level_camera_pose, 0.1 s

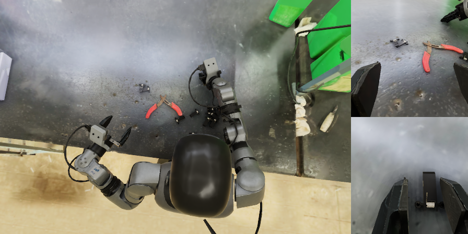R 123 802 404, -26 66 70, 94 1 35, 34. L -203 696 154, 49 28 83, 87 -8 -48, 80. Camera 813, 0 97 25, 100 0 0
R531701351474566570594501535034 L449674288549528583587492452080

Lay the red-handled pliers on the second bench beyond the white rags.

R529692348470566569592501540044
